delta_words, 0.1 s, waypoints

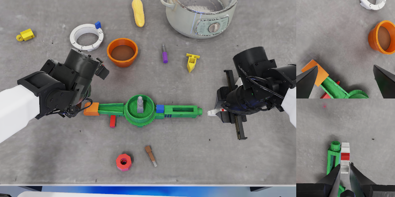R 193 586 272, -21 96 20, 9 23 -97, 11. L -153 580 342, 1 82 58, 62 -46 64, 79. Camera 706, 1 89 46, 100 -2 0

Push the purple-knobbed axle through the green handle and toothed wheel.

R right 7 up 11 away 2 tipaway 4 ccw 5 tipright 2 close 11 L right 29 down 6 away 18 tipaway 3 cw 5 tipleft 5 close 5
